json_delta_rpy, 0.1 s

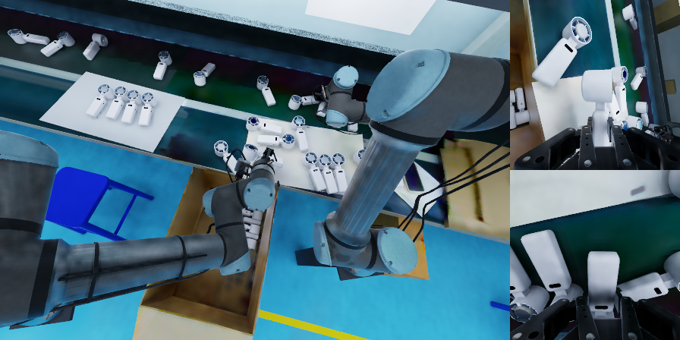R 683 -568 49, 45 -22 -87, 44 90 0, 42. L 370 -216 96, 69 -22 -69, 60 -37 71, 25. Camera 19 -95 769, 41 -11 -90, -12 -99 6

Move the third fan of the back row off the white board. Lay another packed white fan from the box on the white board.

{"right": {"grip": 0.01}, "left": {"position": {"x": 3.4, "y": 0.0, "z": -0.4}, "grip": 0.00}}
